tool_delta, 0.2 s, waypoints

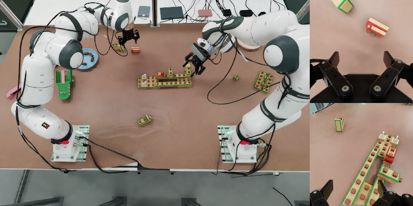R 190 944 659, -61 72 -34, -48 1 88, 88. L -199 957 904, -4 100 3, 90 2 44, 88. Camera 1087, -2 91 42, 100 2 0

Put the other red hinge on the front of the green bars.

R500500500500500500499 L530535543499497532501
